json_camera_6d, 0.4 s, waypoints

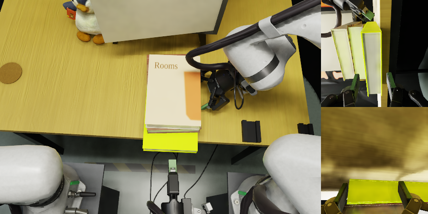R 129 -36 923, -63 42 65, 26 91 -33, 91. L 37 182 832, -2 -93 36, 0 36 93, 55. Camera 863, 0 -35 -94
{"right": {"position": [0.129, -0.036, 0.923], "rotation": [0.731, 0.042, 0.682, 0.258, 0.907, -0.333], "gripper": 0.091}, "left": {"position": [0.037, 0.182, 0.832], "rotation": [1.000, -0.016, 0.006, 0.000, 0.359, 0.933], "gripper": 0.055}}

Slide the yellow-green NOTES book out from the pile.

{"right": {"position": [0.127, -0.025, 0.919], "rotation": [0.726, 0.040, 0.686, 0.272, 0.900, -0.340], "gripper": 0.090}, "left": {"position": [0.037, 0.181, 0.832], "rotation": [1.000, -0.015, 0.006, 0.000, 0.357, 0.934], "gripper": 0.055}}
